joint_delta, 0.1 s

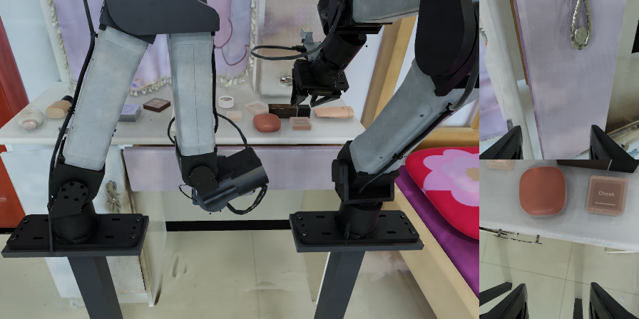R joints 4 60 44 -43 -10 -2, 260 -181 125, 48 21 -85, 19 -97 -13, 44. L joints -75 116 27 20 -66 27, 213 30 -25, 92 10 -37, -38 4 -93, 46. Camera -411 -3 413, 84 -5 -55, -5 -100 3

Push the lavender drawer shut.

done
